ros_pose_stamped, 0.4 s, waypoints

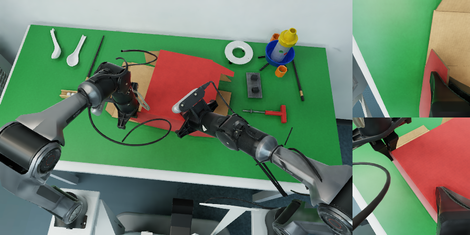R 276 -6 143, 48 52 -71, 73 -68 0, 0. L 286 154 90, 1 -9 -100, 99 -16 2, 3. Camera -30 1 861, 38 2 -93, 7 -100 0
right_pose: {position: {x: 0.2764, y: -0.0061, z: 0.1434}, orientation: {x: -0.848, y: -0.369, z: -0.349, w: 0.153}}
right_gripper: {position: 0.0000}
left_pose: {position: {x: 0.2860, y: 0.1538, z: 0.0901}, orientation: {x: 0.761, y: 0.647, z: -0.025, w: 0.035}}
left_gripper: {position: 0.0026}

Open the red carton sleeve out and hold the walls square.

right_pose: {position: {x: 0.2765, y: -0.0097, z: 0.1262}, orientation: {x: -0.856, y: -0.355, z: -0.346, w: 0.145}}
left_pose: {position: {x: 0.2759, y: 0.1573, z: 0.0898}, orientation: {x: 0.758, y: 0.651, z: -0.034, w: 0.016}}
left_gripper: {position: 0.0176}
